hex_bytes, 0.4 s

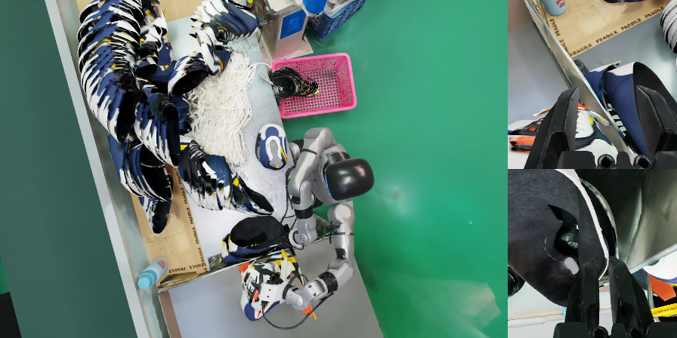R 93 1206 -249, -53 78 -34, 43 -10 -90, 8. L 2 1042 -327, -80 56 21, 24 -1 97, 44. Camera 1322, 0 100 4, 100 0 0

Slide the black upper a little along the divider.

8038008038177FE7FFB978008008008008008007B0
